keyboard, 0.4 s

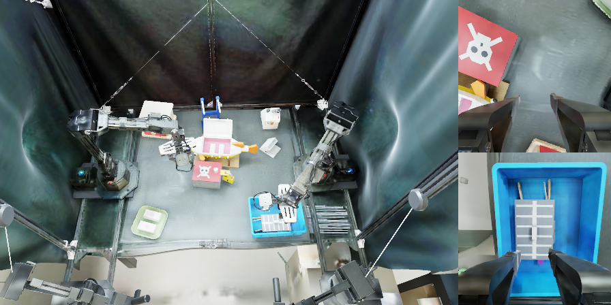R 220 1196 461, -17 99 -1, -6 0 100, 30. L -203 1190 710, -2 100 -7, -94 -4 -34, 38. Camera 1340, 1 85 53, 100 -1 0

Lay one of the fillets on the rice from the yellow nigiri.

L> d22 r1 w37 i1 e9 j2 x1
